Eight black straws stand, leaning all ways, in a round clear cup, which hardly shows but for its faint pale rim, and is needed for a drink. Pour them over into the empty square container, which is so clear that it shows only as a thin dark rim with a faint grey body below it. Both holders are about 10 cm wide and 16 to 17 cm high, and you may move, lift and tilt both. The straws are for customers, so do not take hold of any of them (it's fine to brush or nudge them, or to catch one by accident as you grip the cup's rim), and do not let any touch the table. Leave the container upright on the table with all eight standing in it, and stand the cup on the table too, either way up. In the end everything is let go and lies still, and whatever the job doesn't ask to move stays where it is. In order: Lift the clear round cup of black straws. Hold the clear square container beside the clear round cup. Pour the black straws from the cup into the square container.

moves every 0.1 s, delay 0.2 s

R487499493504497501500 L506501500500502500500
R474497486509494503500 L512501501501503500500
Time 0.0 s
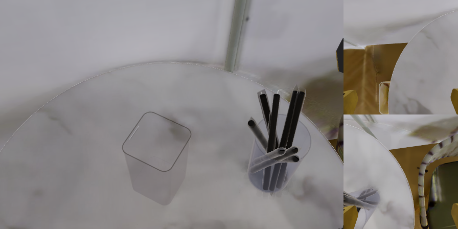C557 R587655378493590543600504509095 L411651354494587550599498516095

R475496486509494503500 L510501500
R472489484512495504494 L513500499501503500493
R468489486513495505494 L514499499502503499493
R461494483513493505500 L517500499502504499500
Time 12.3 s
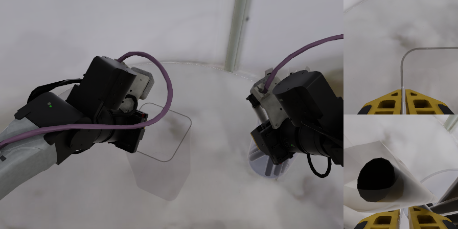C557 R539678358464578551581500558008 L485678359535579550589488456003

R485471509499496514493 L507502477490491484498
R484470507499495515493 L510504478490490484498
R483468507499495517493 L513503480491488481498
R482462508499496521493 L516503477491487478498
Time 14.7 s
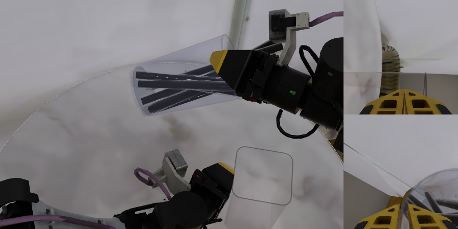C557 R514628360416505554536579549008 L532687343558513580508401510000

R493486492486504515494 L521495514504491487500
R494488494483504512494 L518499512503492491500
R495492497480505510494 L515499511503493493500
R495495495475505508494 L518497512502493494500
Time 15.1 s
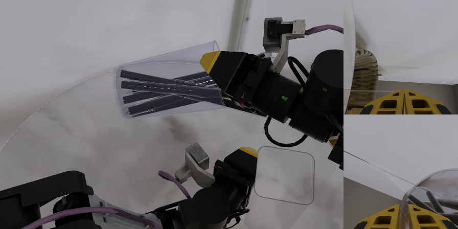C557 R512627358418503556529588539008 L540682347553501585492400506000

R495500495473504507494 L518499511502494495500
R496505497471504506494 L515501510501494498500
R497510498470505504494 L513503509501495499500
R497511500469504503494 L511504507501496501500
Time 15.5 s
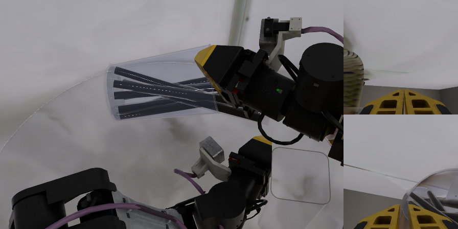C557 R510625358420510559525595518008 L547677351548492587481402502000

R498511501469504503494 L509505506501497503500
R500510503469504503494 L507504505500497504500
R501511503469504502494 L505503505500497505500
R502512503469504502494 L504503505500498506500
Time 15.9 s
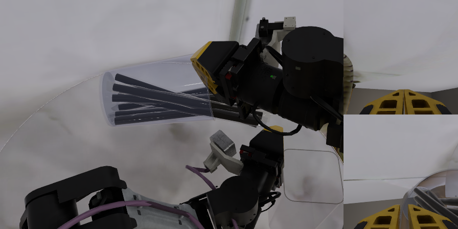C557 R509628359423525559524597491008 L551672353545488588475403500000

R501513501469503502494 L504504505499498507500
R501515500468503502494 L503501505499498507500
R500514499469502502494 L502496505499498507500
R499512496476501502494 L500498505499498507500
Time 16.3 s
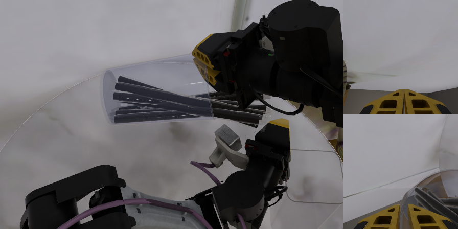C557 R510630363427540556522591464008 L552668354544486589472404499000

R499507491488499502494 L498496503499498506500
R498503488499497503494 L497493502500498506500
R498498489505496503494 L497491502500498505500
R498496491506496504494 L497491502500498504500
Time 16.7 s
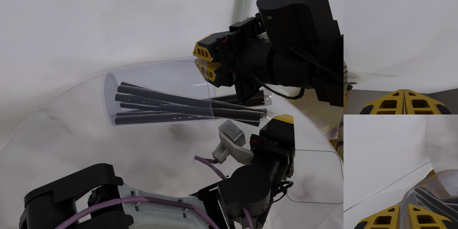C557 R511634364429550550522583448008 L554666355544487589474403499000

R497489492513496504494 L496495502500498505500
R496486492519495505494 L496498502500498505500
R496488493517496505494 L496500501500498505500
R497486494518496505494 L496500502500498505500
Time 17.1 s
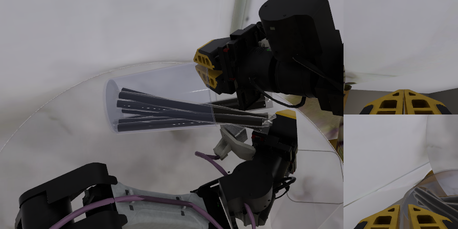C557 R511634361428547551524586455008 L554663355544487589474403499000

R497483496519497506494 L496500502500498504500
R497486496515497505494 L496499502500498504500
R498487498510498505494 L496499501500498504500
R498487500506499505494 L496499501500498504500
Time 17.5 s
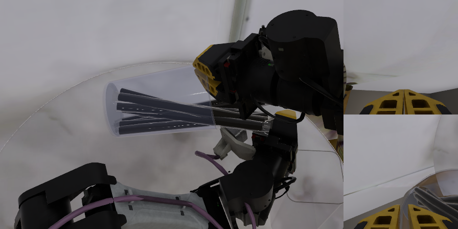C557 R510633360426540555525591468008 L554663355544487589475403499000

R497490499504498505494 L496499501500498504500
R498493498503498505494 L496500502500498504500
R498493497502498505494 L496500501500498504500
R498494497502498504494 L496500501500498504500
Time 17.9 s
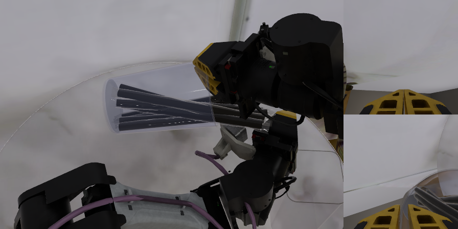C557 R510632360426536557525593473008 L554663355544488589475403499000

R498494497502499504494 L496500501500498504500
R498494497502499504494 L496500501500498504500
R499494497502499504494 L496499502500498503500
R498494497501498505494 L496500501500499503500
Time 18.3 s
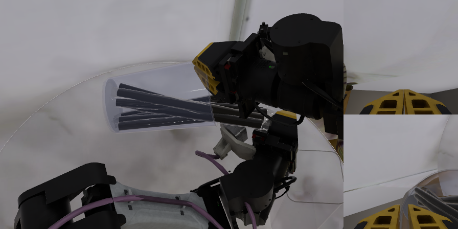C557 R510632360426536557525593474008 L554663355544488589476403499000

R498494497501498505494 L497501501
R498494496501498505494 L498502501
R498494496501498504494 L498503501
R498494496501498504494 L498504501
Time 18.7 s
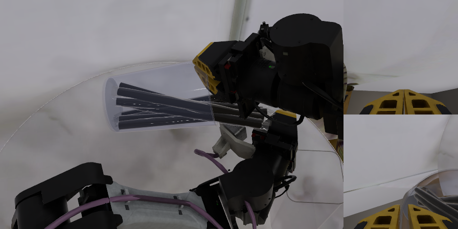C557 R510631360426536557525593474008 L553662355544488589476403498000

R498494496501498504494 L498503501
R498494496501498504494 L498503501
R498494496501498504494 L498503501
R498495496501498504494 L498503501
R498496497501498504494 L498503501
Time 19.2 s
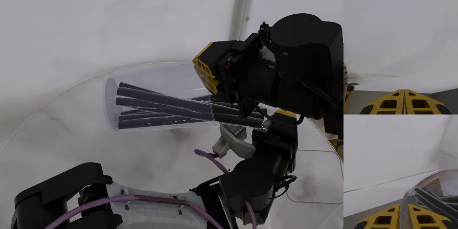C557 R510631360426535557524593474008 L553662355544488589477403499000

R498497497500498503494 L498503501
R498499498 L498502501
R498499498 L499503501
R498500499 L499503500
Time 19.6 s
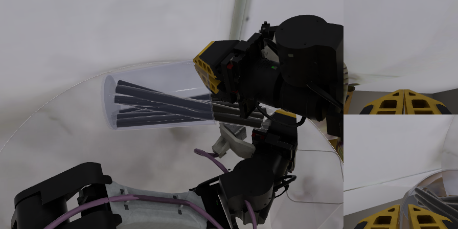C557 R510630360425533557522594475008 L553662355544488589477403498000

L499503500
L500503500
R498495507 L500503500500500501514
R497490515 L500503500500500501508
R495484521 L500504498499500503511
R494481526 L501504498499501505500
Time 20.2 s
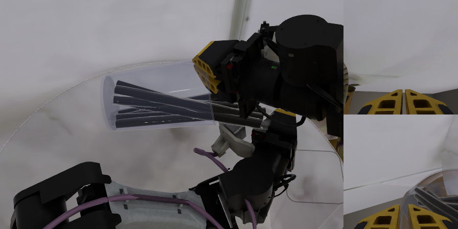C557 R510630360424532556522594475008 L553662355544488589478403498006

R494483521 L503505494498503512510
R495488518 L505506491497506519506
R496493514499498497494 L507509488496508524509
R497495513499498497494 L510511485495510527506
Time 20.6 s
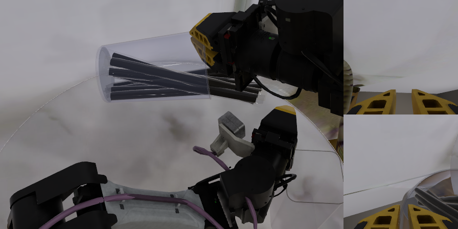C557 R509623368424530558519595476008 L553663355545492589484401499017

R497497511498498497494 L512515483495511528510
R498497510498498498494 L512518483494511529507
R498499508498499498494 L510521481494511530509
R499500506 L510521480494511531506
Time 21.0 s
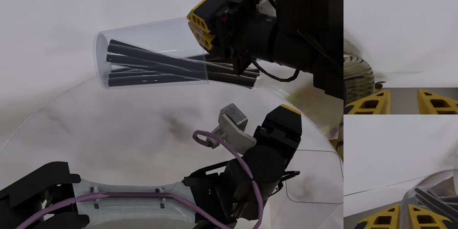C557 R508620372424530557520595476008 L553663353550506587507400503029

R499501504 L507521479494511531505
R499502504 L505521479494511530500
R500502503 L502522479494511530500
R500503503 L501522479494511531500
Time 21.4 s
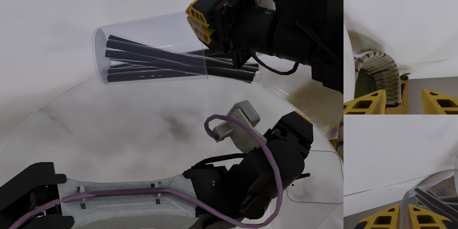C557 R508619373423530557520595476008 L555666349553526581537407506037

R500503503 L500522479494511531500
R500502503 L499524479494511531500
R500502503 L498532479493510532500
R500502503 L498539479493510534500
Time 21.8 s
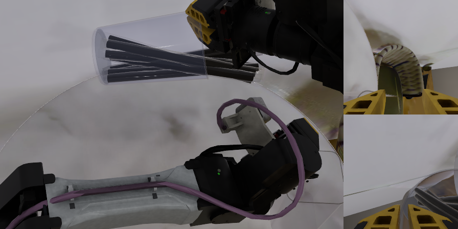C557 R507619373423530557520595476008 L554665345552540576555417505037

R500502503 L497544479493510536500
R500502503 L495543479493510535500
R500502503 L495538483494508528500
R500502502 L494534485495507526500
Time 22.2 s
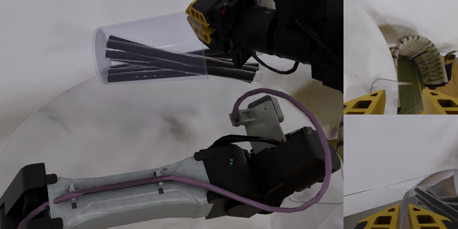C557 R508619374424531557520595475008 L553668341545557569577436503037

L494532486495506524500
L496530486495507524500
L497528487496505519500
L496528487496505519500
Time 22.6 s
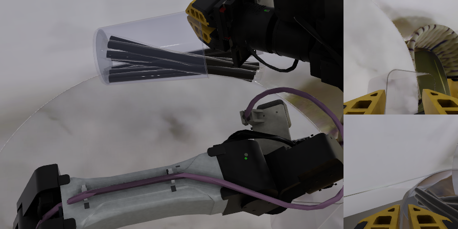C557 R508620374424532556521594475008 L551670339538565565586450500037

L495528487496505520500
L497526488496505519500
L498526489497504516500
L498525491497503513500
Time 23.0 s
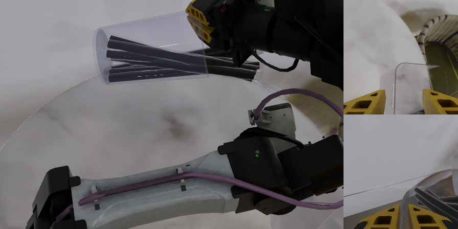C557 R508620374424532556521594475008 L550672336531572562593462497037

L499524492498502510500
L502521494498502508500
L503520494498502506500
L504520494498501506500
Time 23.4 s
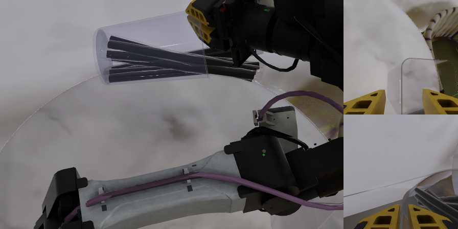C557 R508620374424532556521594475008 L549673336528574561595468496037

L504520494498501505500
L504520495499501505500
L504520495499501505500
L504520495499501505500
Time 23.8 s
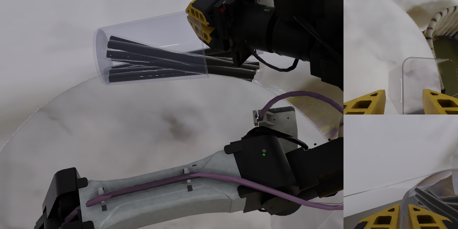C557 R508620374424532556521594475008 L549673335527575561595469496037

L504520495499501505500
L504520495499501505500
L504520495499501505500
L504519495499501505500
L502516497499500504500
L500509499
L498503500
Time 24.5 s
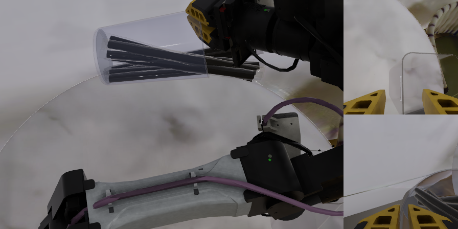C557 R508620374424532556521594475008 L550677334526576560596472495037

L498502500
L498502500
L498502500
L498502501
L498502500
L498502500
L498502501
L499502501
L500506502500500503500
L501510503500500505500
L503513504500500506500
L503511505501500506500
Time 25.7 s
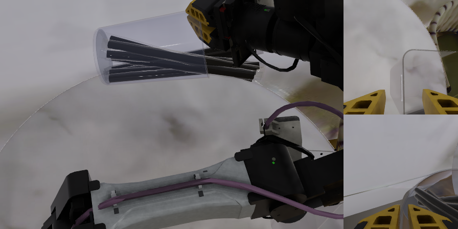C557 R508620374424532556521594475008 L550679334524577560596474495037

L502508506501500506500
L501506506501500506500
L501505507502500505500
L499506506502500506500
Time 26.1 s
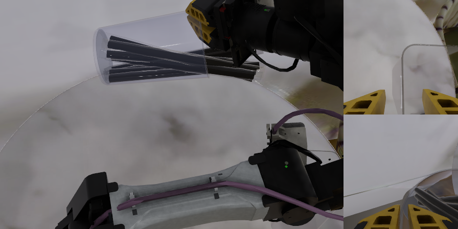C557 R508620374424532556521594475008 L552684334520578559598479495037

L498506506502500506500
L499504507502500505500
L498501506503499503489
L497498506503499502489
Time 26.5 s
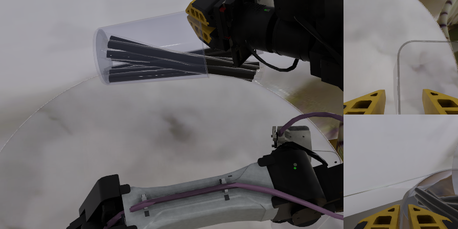C557 R508620374424532556521594475008 L553687335517580558598484494037

L497496506503499501494
L497496506503499501500
L497496506503499501500
L497496506503499501500
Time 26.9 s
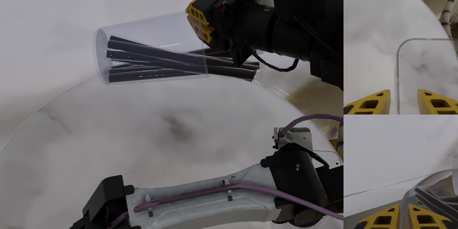C557 R508620374424532556521594475008 L553688335516580558599484494027

L497496506503499501485
L497496505502499501485
L498497504502499501492
L499497503
L500498503
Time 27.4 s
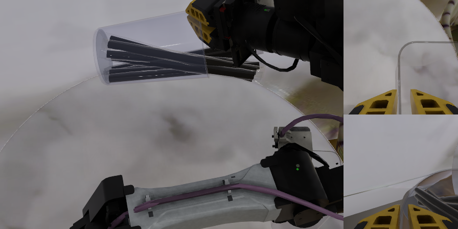C557 R508620374424532556521594475008 L553687335515579560599486494013

L500499503
L500500502500500500487
L500500502500500500487
L500500502
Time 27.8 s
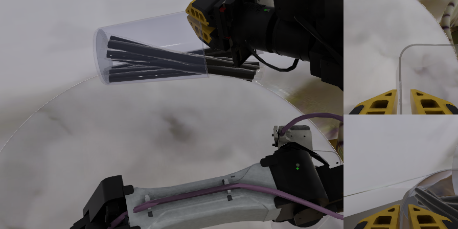C557 R508620374424532556521594475008 L552687336515578560599486494008

L502500501
L502500501
L502500501
L502500501
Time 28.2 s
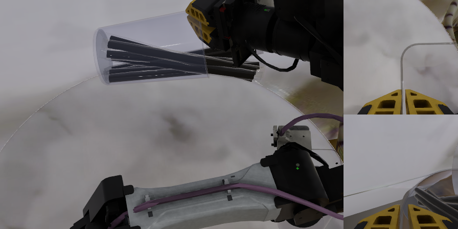C557 R508620374424532556521594475008 L552687336514578561599488493003

L502500501
L502500501
L502500501
L499495503499499496498
L496490505499499494498
L491480509499499491498
L487470512499500487498
L490470510499500489498
L496471505500500490498
L505474500501501490498
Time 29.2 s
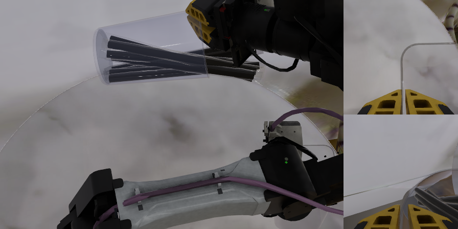C557 R508620374424532556521594475008 L548687338515579560599485495003

L506478496500502491498
L505479496500501492498
L504479496500501493498
L503478495501501493498
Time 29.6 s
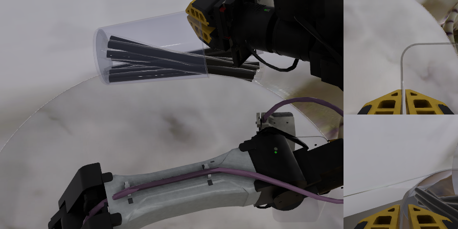C557 R508620374424532556521594475008 L547685340517579559598482495003

L503478495501501493498
L503479496501501493498
L502478496501501493498
L503478496501501493498
L503479496501501493498
L503478496501501493498
L502479496501501493498
L502478496501501493498
L502479496501501493498
L503478496501501493498
L503478496501501493498
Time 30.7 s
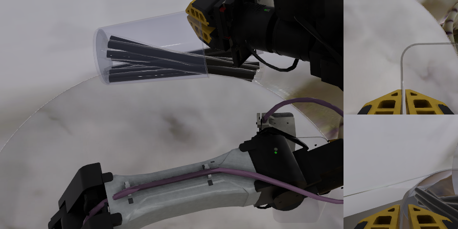C557 R508620374424532556521594475008 L547685340517579559598483495003

L502477496501501493498
L502478496501501493498
L503477496501501493498
L502478496501501493498
L502478496501500493498
L502477496501500493498
L502477496501500493498
R500501499 L502478500500498487498
R500502498 L502478503500496481498
R500503497 L502477506500494475498
R500504495 L505472510501492468498
R501505493 L509469513501490464498
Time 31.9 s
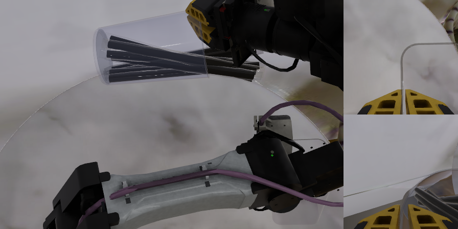C557 R508620374424532556521594475008 L546687340518579559598480496003

R502506493 L513469514502490461498
R502505490 L517467513503490459498
R503502489 L518465512503490458498
R503500488 L519462512504490458498
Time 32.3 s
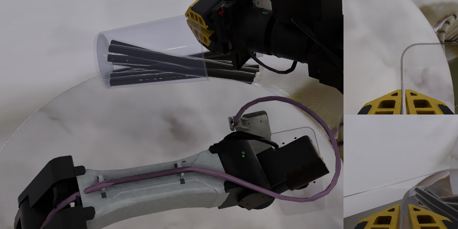C557 R507622374424534556523594474008 L544688343528574561592461504003

R504500488 L519459512505490457498
R504501488 L518456512505490456498
R504503488 L517454512506490456498
R503503488 L517450512507489456498
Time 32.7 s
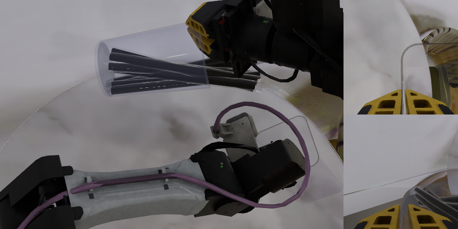C557 R508624371424534555524594474008 L545690346541563566577437512003

R503504488 L516446513508489456498
R503504488 L514443513509488456498
R504504488 L512440512510488456498
R504503488501502503494 L511437511511488456498
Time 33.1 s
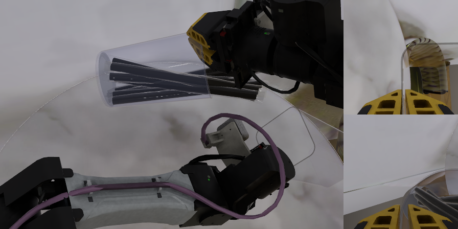C557 R508626368424534555524594475008 L547690348549551571559421516003

R504503488501502503494 L510435510512488455498
R504504489501502503494 L510435508512488456498
R504504489500502502494 L509438506512489457498
R504504490500502502494 L509445503511490461498
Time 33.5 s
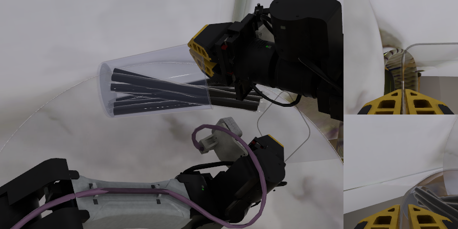C557 R508628364424534555524594475008 L549683352552531580534407515003

R504503491500502502494 L507455501510492466498
R504503493500502502494 L505461500508494470498
R504502495500502503494 L503464499507496475498
R503501495500502503494 L502464498506497477498
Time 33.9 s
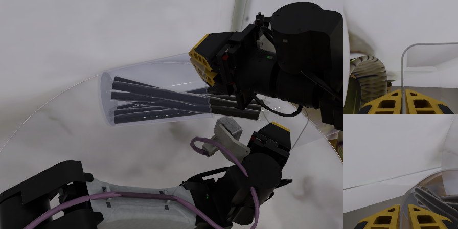C557 R509629362424534555524594475008 L552674355549510587508401508003

R503502495 L503464497506498478498
R502501494 L504465496506498478498
R503501495 L505467496506499479498
R503500496 L505468495505500482498
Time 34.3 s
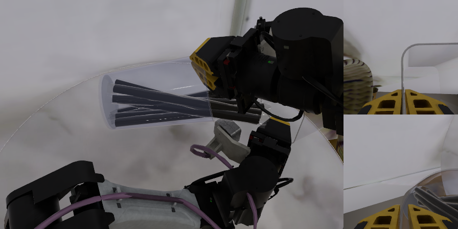C557 R509630361424534555524594475008 L551671356545501589496400503003

R503500497 L505467495505501484498
R502500497 L505467495504502485498
R502500497 L505469494504503486498
R502500497 L506471494504503488498
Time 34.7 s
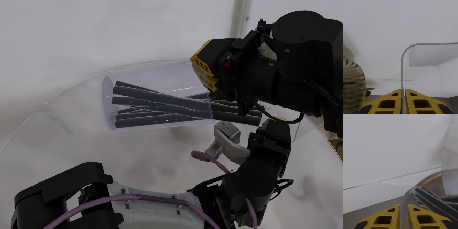C557 R509630360424534555523594475008 L551670356542497591489401501003

R502500497 L506472494504503488498
R502500497 L506473494503503489498
R502500497 L506473494503503489498
R502499497 L507474494503503489498
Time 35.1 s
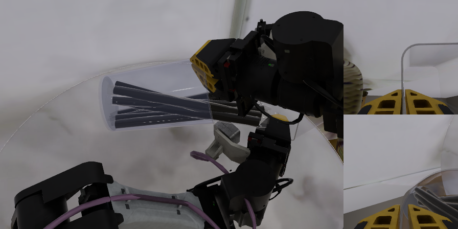C557 R509630360424534555523594475008 L551669356542496591488401501003

R503500498 L507474494503503489498
R502499498 L507474494503503489498
R502499499 L507474494503503489498
L507474494503504489498
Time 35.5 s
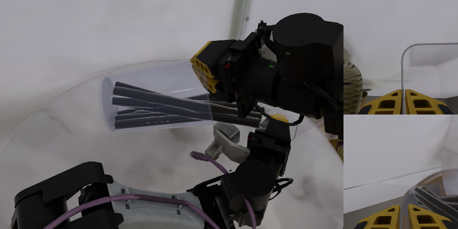C557 R509630360424533556523594475008 L551670356541496591488401501003

L506476494503503490498
L504480495503503491498
L504480496503503492498
L504481496502503492498
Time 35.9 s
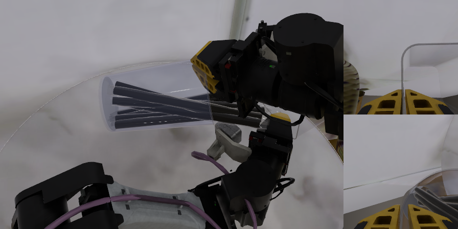C557 R509630360424533556523594475008 L552668356541494591485401500003

L504482496502503493498
L504482496502503493498
L504482496502503493498
L504482496502502493498
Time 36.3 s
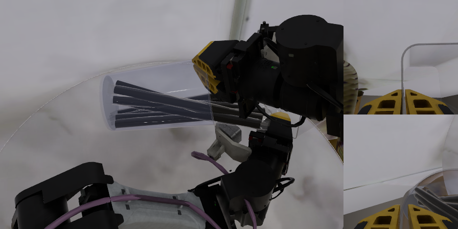C557 R510630360424532556521594475008 L552667356541493591484401500003

L504482496502502493498
L504482496502503493498
L504483495502503493498
L504483496502503493498
L500477496503503492498
L495472496503504491498
L491466495503504489498
L487460494504505488498
L482457491504505487498
L479455491504505487498
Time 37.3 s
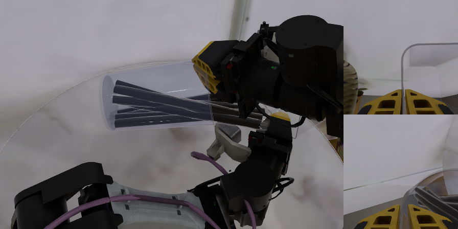C557 R510630360424532556521595475008 L551667356542493591484401500003

L481461486504505487498
L484468482503505489498
L489474477503505490498
L491477473503504491498
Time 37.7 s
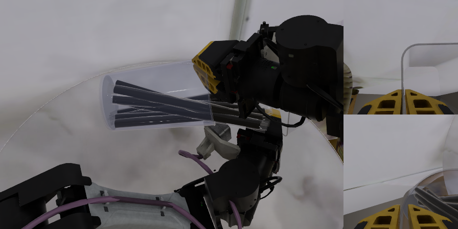C557 R510630360424532556521595475008 L546662354542490590480402499003

L492477470503506491498
L489476472503506491498
L486475480505512491498
L486474487506518491498
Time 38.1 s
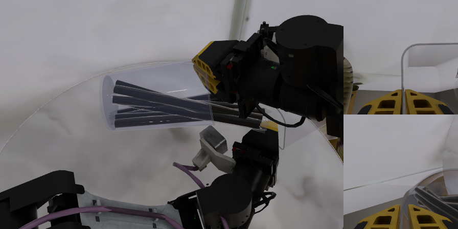C557 R510630360424532556521595475008 L545662347545490589480402499003

L489475489507524491498
L492474491508527491498
L494475494508529491498
L496476494508531490498
